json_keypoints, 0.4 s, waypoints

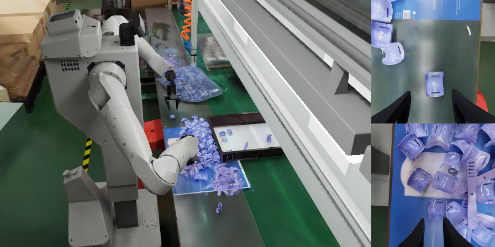R 333 -125 81, -2 38 -93, 100 6 0, 21. L 330 427 72, 2 -37 -93, -100 -3 0, 46. Camera 138 -1529 1304, 11 82 -56, 99 -14 0
{"right": {"points": [336.1, -170.5, 192.2, 312.7, -126.4, 81.2, 353.6, -123.8, 81.2]}, "left": {"points": [328.0, 471.5, 183.5, 297.0, 425.9, 71.9, 362.9, 428.0, 72.2]}}

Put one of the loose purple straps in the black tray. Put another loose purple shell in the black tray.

{"right": {"points": [327.9, -169.1, 137.5, 303.8, -126.2, 26.0, 345.7, -123.2, 26.0]}, "left": {"points": [324.0, 469.9, 129.4, 292.3, 422.6, 18.6, 359.3, 426.2, 18.2]}}
